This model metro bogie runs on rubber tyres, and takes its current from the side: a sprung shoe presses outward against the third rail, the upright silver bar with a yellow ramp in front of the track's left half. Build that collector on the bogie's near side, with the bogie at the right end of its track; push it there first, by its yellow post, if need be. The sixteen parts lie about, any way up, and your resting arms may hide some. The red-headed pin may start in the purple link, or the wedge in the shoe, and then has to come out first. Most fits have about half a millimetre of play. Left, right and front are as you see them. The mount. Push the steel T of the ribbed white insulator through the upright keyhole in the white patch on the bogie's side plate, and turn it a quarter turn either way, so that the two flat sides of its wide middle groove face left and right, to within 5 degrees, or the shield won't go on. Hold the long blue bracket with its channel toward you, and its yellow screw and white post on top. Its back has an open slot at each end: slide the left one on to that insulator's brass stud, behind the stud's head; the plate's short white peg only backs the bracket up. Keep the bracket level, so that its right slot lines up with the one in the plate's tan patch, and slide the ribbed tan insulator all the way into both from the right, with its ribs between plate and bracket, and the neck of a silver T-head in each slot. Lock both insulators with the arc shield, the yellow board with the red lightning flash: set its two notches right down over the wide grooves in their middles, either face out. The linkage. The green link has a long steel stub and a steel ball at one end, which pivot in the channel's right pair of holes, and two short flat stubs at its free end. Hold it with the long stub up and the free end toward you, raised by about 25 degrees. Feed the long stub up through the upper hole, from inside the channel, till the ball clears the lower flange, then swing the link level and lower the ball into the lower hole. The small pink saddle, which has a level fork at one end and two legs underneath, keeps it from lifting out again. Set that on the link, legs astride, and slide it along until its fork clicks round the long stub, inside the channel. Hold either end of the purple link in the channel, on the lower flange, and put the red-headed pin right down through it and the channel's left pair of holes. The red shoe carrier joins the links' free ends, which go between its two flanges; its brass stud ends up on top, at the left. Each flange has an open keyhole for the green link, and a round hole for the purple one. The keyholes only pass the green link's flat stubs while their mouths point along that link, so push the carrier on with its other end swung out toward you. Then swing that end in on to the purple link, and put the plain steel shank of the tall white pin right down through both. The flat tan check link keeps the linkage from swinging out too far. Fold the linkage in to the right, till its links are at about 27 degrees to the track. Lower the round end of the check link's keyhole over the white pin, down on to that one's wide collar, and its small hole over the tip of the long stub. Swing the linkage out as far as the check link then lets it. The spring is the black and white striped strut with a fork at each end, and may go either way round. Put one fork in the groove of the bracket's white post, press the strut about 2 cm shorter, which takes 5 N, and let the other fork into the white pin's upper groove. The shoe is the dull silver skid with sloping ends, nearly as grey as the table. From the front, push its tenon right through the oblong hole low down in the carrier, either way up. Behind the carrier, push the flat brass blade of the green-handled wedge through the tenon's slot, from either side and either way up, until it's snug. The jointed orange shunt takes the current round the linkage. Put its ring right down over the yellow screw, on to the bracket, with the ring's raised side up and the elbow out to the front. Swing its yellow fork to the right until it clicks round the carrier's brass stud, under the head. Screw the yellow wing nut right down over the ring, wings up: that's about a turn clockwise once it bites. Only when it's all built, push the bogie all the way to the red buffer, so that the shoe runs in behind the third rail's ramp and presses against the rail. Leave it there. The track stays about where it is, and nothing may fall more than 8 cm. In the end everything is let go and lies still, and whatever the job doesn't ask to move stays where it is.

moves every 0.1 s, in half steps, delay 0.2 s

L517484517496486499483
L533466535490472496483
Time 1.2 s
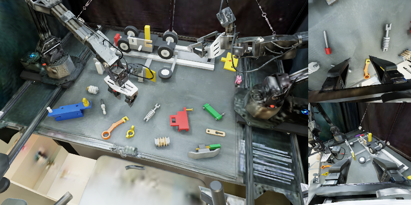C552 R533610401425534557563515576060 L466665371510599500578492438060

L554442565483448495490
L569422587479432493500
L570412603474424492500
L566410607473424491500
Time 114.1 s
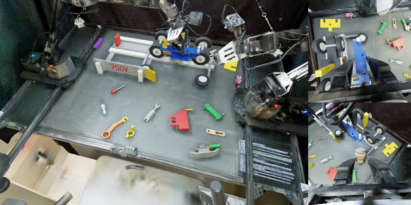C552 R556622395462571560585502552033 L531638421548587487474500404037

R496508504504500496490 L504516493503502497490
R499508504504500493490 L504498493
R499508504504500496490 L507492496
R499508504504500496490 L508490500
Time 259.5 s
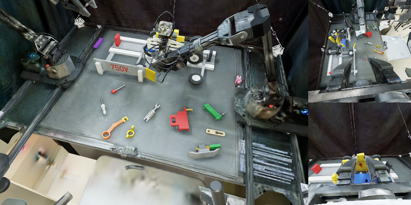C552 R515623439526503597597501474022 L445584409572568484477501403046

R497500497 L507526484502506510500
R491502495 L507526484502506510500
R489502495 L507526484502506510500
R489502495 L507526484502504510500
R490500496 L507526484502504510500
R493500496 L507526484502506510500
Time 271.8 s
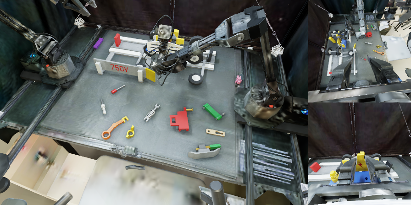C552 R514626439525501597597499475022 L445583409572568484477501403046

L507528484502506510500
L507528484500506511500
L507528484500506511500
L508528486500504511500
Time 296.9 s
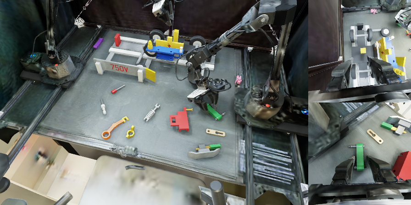C552 R559672363541572444420499439038 L517629466558581489478503403046

L502518469496504504500
L501518470494504506500
L501518470494504506500
L502518469496504504500
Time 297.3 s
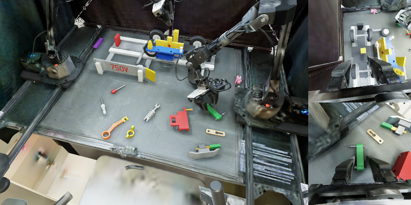C552 R559672363541572444420499439038 L517629466558581489478503403046

L502516472496504504500
L502518472496504504500
L502518469496504504500
L502516469496504504500
L502516472496504504500
L502516472496504504500
L502518472494504503500
L502516469494504503500
L502518469496504504500
L499518472496504504500
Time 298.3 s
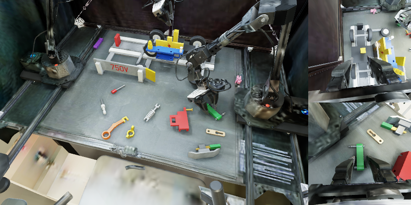C552 R559672363541572444420499439038 L517629465558581489478502403046

L499520469494504506500
L501518470496504504500
L499518472496504504500
L501518470496504504500
L501516470496504504500
L499520472494504506500
L501518467494504506500
L499518472496504504500
L501516470496504504500
L501518470496504504500
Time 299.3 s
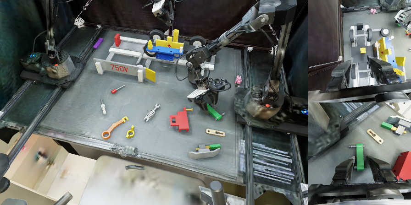C552 R559672363541572444420499439038 L517629466558581489478502403046

L499518472496504504500
L501518470496504504500
L502518469494504506500
L502518469494504506500
L501516470496504504500
L504516470496504504500
R501498501499500499472 L504518470496504504500
R501500501500500500472 L502518469496504504500
R499498501500502500484 L502516469496504504500
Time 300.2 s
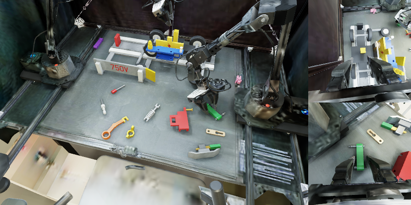C552 R559672363541572444420499439026 L517629466557581489478502403046

R501500501500500500489 L501516470494504503500
R499500501499500501489 L501516470494504503500
R499498501500500500489 L502518469496504504500
L499520472496504504500
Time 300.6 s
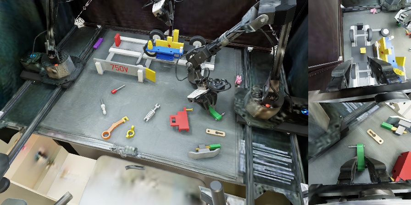C552 R559672363542572444420499439021 L517629465558581489478502403046

L499520472494504506500
L501518470496504504500
L499520472496504504500
L501518470496504504500
L498520470494504506500
L499518469494504506500
L499518469496504504500
L499518472496504504500
L499520472494504506500
L499518469494504506500
L499518469494504506500
L501516470496504504500
L502518472496504504500
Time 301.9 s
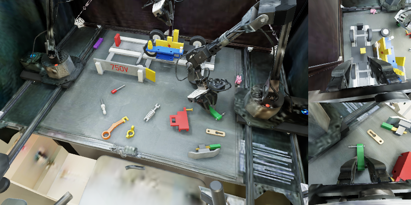C552 R559671363542572444421499439021 L517629465558581489478502403046

L502516472496504504500
L501516470496504504500
L499516472496504504500
L501518470496504504500
L500530456495508509500
L499538446493508510500
L497546442492510512500
L499544443493510510500
L500536450495508509500
L499530458493506507500
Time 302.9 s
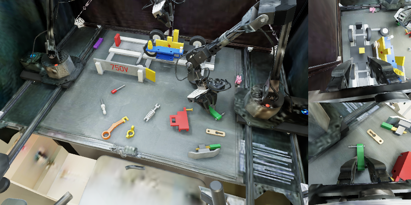C552 R559671363542572444421499439021 L517631463556582487476501403046

L499514477496502504500
L501500493497500500500
L501500493
L503500489
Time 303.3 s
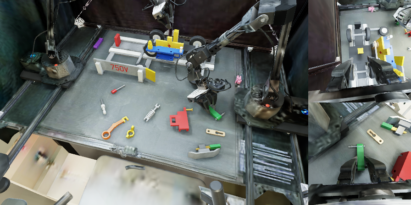C552 R559671363542572444421499439021 L517631464556582487477501403046

L502504477
L504502473
L505504474
L505504472
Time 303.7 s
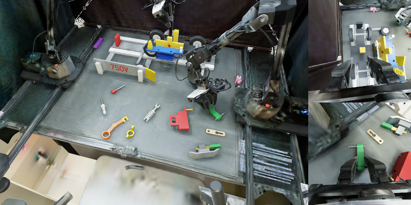C552 R559671363542572444421499439021 L517630465556582488478501403046

L505504472
L505504472
L505504472
L504504473
L505504472
L502506477
L502506477
L504504476
L504504476
L502504477
L504508476
L504506476
L504504476
L502506474
L504504476
L502506477
L502506477
L513522460497506503500
L523536447497508503500
L521536446496510504500
L523542453496508504500
L525546465497504503500
L521536473
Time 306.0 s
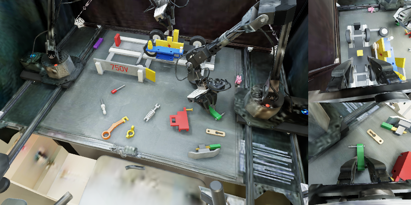C552 R559671363542572444421499439021 L519634461556582486475500403046

L519532471
L520532470
L518534470497504503500
L511524477
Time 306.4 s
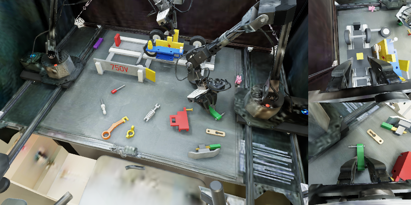C552 R559671363542572444421499439021 L522638460556582486475501403046

L505514483
L503508489499502501500
L500508494499500501500
L498510496
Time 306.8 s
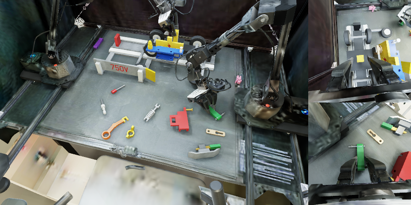C552 R559671363542572444421499439021 L523639460556581486475501403046

L497508497497498503500
L500506494497500503471
L500508492499502501471
L500510486497502503483
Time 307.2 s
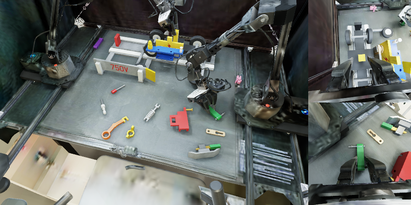C552 R559671363542572444421499439021 L523639462557581487476501403034

L500510500499498501495
L500510500499498501495
L500508500500498500495
L500508500500498500505
L499510499
L500508500
L500508500
L500510500
L499510499
L500508497
L500510500
L500510500
L499510499
L500510497
L499512499
L500510500
L515514487499500501500
L526518475499502504500
L526518475
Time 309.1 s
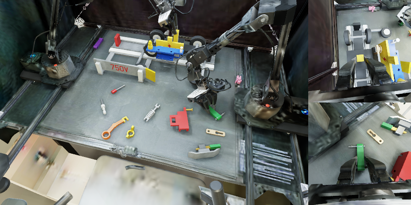C552 R559671363542572444421499439021 L524639460556582486475500403022

L525518477
L528516477
L526516478
L522514477
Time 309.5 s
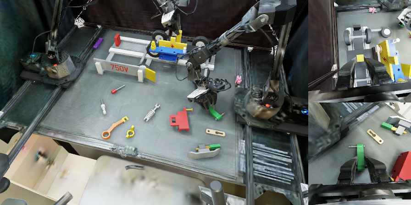C552 R559671363542572444421499439021 L528639459556582486475500403022

L518518478
L519516480
L519514480
L521516481
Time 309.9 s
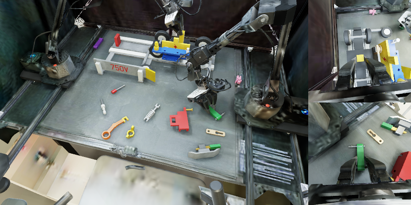C552 R559671363542572444421499439021 L531639458555582486475500403022

L518514484
L515514490500500497500
L514510497
L514508497498498496500
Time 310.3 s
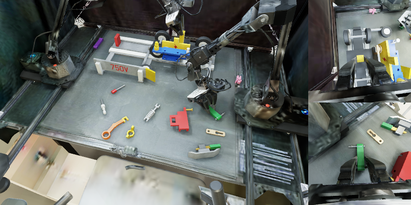C552 R559671363542572444421499439022 L531639458554583486475500403022

L514512494
L515508495
L515508495
L514508494
L513510495
L514508497
L514508497
L513508495
L514508494
L514510494
L514510494
L514508497
L513510495
L514508494
L514508497
L514508494
L513510495
L514508494
L514508497
L514508494
L513510495
L514510494
L514508494
L514508494
L513508495
L507506498500498497500
L500504500500500500500
L501502499500500500521
L501502499500500500521
L501504496500500500513
L501506490
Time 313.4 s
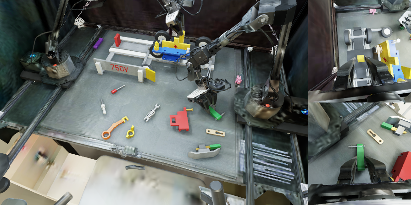C552 R559671363542572444421499439022 L531639460555583486476500403041

L501504484
L500508483
L500506483
L490498482497504503500
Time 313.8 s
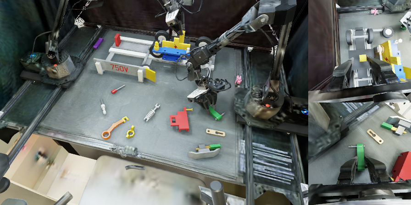C552 R559671363542572444421499439022 L531639460555583487476500403042

L480492481496504504500
L468474484499504504500
L462454488
L464450491
L470460491
L481478491
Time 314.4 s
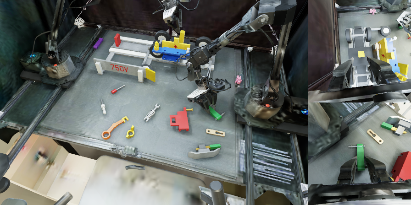C552 R559671363542572444421499439022 L526633461554583486476500403042

L491486492499502501500
L497490489
L500490486
L501492484
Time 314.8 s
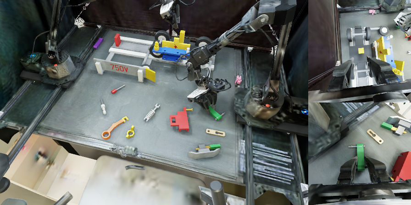C552 R559671363542572444421499439022 L524630462554583486476499403042

L501492484
L501492484
L500492486
L500492486
L500492486
L500492486
L500492486
L500492486
L501492487
L501490484
L501492487
L501494487
L500492489
L501494487
L500492486
R500476500500500503490 L486490454500500506500
R496452502 L473488421500496514500
R493420502 L448482387502486524500
R492398503500502503490 L429480366506478531500
R493382504501500501490 L412470381515466525500
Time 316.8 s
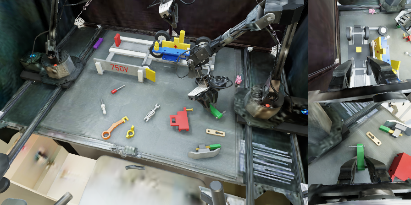C552 R558664363541572444420498439022 L520627455549587490483498401042

R499376504 L401464403523458516500
R510406515513494495490 L402470426527454509500
R520436525524490492490 L405480432528456505500
R534488540536482485490 L412498441528460496500
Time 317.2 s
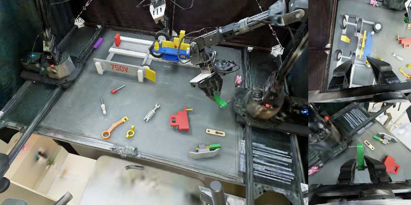C552 R560644365543574448421503439022 L503619436540591514515509402042

R542526548543474481490 L417508448528462491500
R538540561550470482490 L424524455525468482500
R533542570553468485490 L431536456523474475500
R520534574553466487490 L438550461525480468500
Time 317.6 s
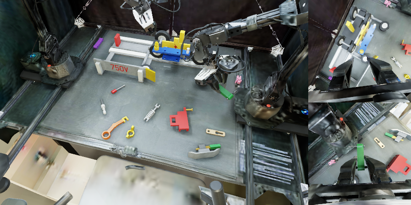C552 R565645373554579472430524433022 L491617428541585534540517410042

R510528579552464492490 L442558462526484467500
R501518578552460494490 L445562453518498464500
R491512579551458499490 L444564446509510462500
R478506576550456503490 L448558450503518467500
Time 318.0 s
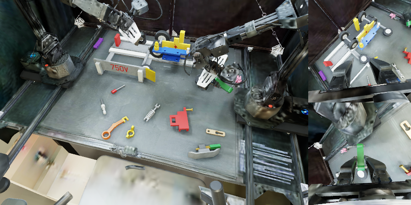C552 R567650386559580510445549433022 L482624421554569548557513419042

R468502572548456504490 L454554453502520477500
R453496563547452506490 L474532478503512489500
R445492558545450507490 L493510496503506494500
R433488547541448509490 L499506504
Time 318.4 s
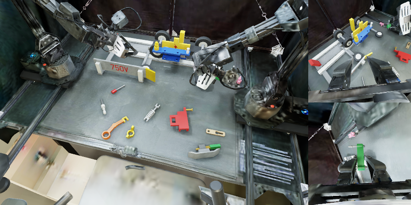C552 R562650398549574547458567439021 L475629413570558542552499415042

R427486539540446510490 L497514506506500503500
R419482525537444513490 L494520503507500504500
R411480515534444513490 L494520503507500504500
R407480499531442513490 L494522503507502507500
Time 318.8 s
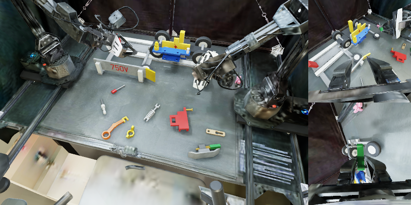C552 R550646405524562575469578446021 L476627413572557541552496415042

R404480488530440512490 L494522503507502507500
R402480470527438512490 L493522502507502507500
R400480460524436512490 L493522502507502507500
R404484444522436512490 L493522502507502507500
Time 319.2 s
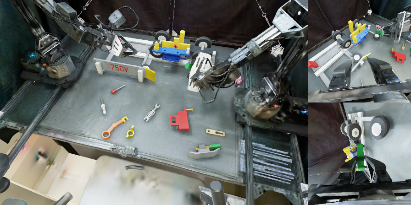C552 R532642403486546587478585452021 L476627414572556541552496415042

R409488433520436511490 L493522502506502506500
R431506459516448507490 L494520500506502506500
R452526490514458505490 L493522502506502506500
R484554537510476498490 L494522503507502507500
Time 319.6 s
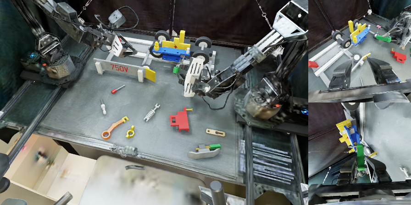C552 R518639395456536582485587454022 L476627413572557541552496415042

R509572569507488496490 L493522504507500507500
R519562570504494493490 L493520504507500507500
R520544558503494491490 L494520503509502505500
R514518538500494494490 L494520500507502504500
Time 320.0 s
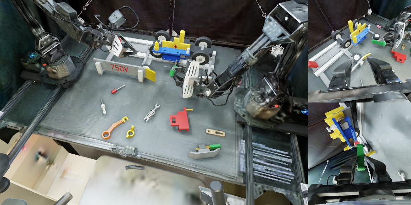C552 R518648404449533579486588455021 L476627414571557541552496415042

R509500531501496499490 L493522502506502506500
R508494527 L493522502507502507500
R509496528 L492522503507502507500
R500502514501496496490 L492524503507500507500
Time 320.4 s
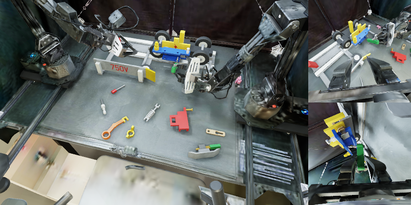C552 R519649411448533579487588455021 L476627414572556541552496415042

R491506497501494496490 L492522503507500507500
R493506493501496496490 L492522503507502507500
R496506496501496496490 L493522502506502506500
R496506496 L493522502507502507500
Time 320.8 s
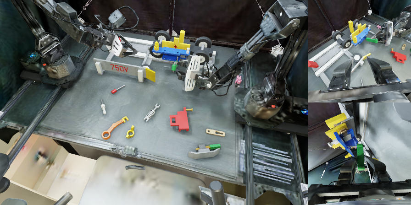C552 R519649412447533578487588454021 L476627414571556541552496415042

R497506497 L493522502507502507500
R497506497 L493522502506502506500
R497504497 L493522502506502506500
R497504497 L493522502507502507500
R497504497 L493522504507502507500
R497504497 L493522504507500507500
R499504499 L493522504507500507500
R499504499 L493522502507502507500
R499504499 L493522502507502507500
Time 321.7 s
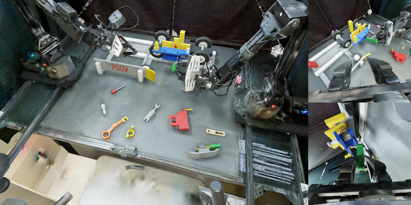C552 R519649412447533578488588454021 L476627414571557541552496415042

R499504499 L493520502506502506500
R499504499 L494520503506500506500
L494522500509502505500
R499504499 L493520502506502506500
L494520503506502506500
L493522502506502506500
L493520502507500507500
L492522503507500507500
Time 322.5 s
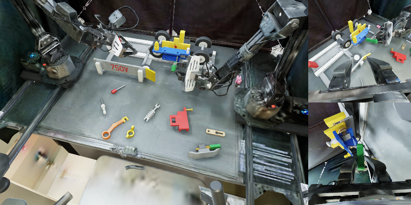C552 R519649412446533578489588454021 L476627413572557541552496415042

L493520502506502506500
L494522503506502506500
L494520500507502504500
L494520500509502505500
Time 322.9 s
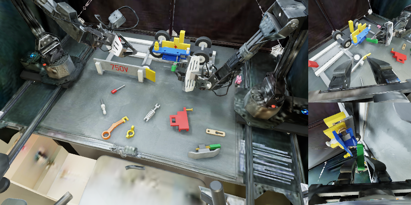C552 R519650412446534577490588455021 L476627414571557541552496415042

L493522502507502507500
L493522502507502507500
L493522502506502506500
R506496506503500500490 L493522502507502507500
R513490512506502500490 L493522502507502507500
R516490512 L493522502507502507500
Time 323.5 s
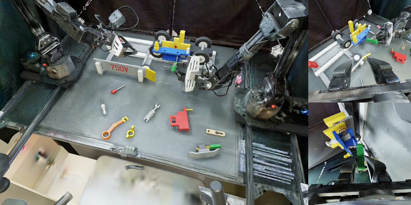C552 R519649412446533577490589455021 L476627414572556541552496415042

R514490511506502500490 L493522502507502507500
R510486512 L493522502507502507500
R509486514 L493522502507502507500
R509486511 L493522502507502507500
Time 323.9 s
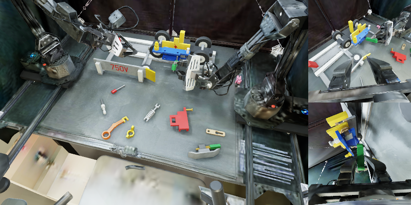C552 R519648413446531578490590457021 L476627414572557541552496415042

R510488510 L493522502507502507500
R512492508 L493522502507502507500
R511496505 L493522502507502507500
R506500503 L493520502506502506500
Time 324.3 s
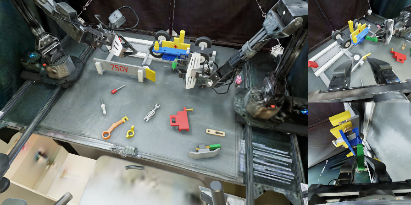C552 R519646413446530578490590458021 L476627414571557541552496415042

R500500500500500500490 L493522502506502506500
R499504499 L493522502506502506500
L494520503507500504500
L492522503509500505500
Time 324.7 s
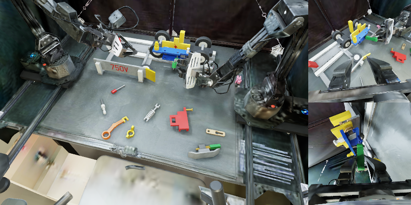C552 R519646413446530578490590458021 L476627413572557541552496415042

L493522502507502507500
L493522502507502507500
L493524502507502507500
L493522502507502507500
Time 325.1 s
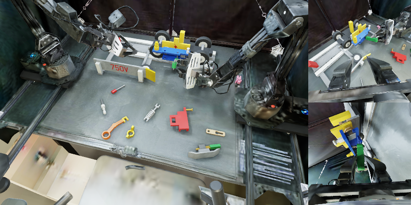C552 R519646413446531578490590458021 L476627414571556541552497415042

L494522500507502507500
L493522502507502507500
L494522500507502507500
L494522500507502507500
L494522500507502507500
L494522500506502506500
L493524502507502507500
L494520500506502506500
L494520500506502506500
R506496503499500501490 L493520502506502506500
R513490507497502503490 L494520500506502506500
R512490508 L493520502506502506500
R509490508 L494520500506502506500
R512496508 L494518503506502506500
R510492507 L494518503506502506500
R507496504 L494518500506502506500
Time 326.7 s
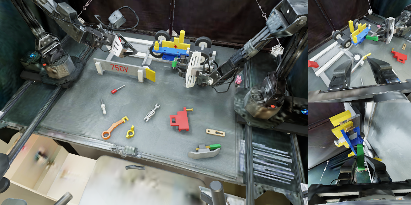C552 R519645414445531578488589456021 L476628414571556542552497415042

R501500499500498497490 L494518500506502506500
L494518500506502506500
L494520500506502506500
L494518500504502504500
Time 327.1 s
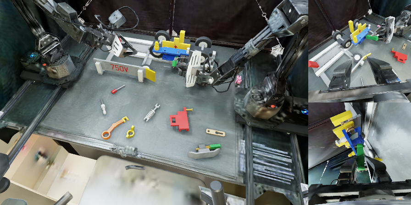C552 R519644414445531578489589456021 L476628414571556542552497415042

R501496501 L494516500
R501496501 L494514500
L496512499
L496512499
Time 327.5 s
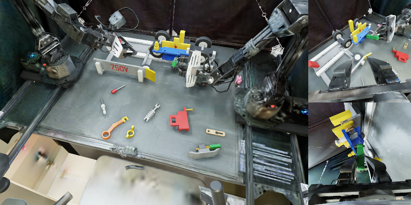C552 R519644414445532577489589456021 L476629414571557542552498414042

L496512499
L497512500
L496512499
L497510500
L497512500
L497510500
L496512499
L497512500
R499504499506500497490 L497512500
R496506499510502496490 L497512500
R493504502514500494490 L497508500
